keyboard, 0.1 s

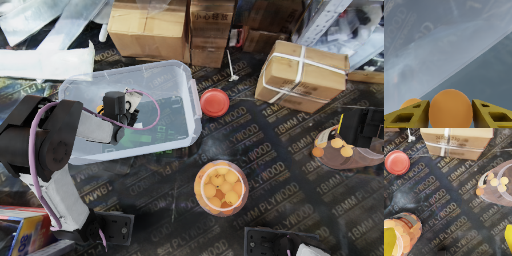R 333 363 102, 6 89 45, 99 -1 -12, 94. L -253 755 293, -8 76 64, 85 39 -36, 37. Camera 844, 0 96 27, 100 0 0

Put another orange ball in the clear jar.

L> f1 x2
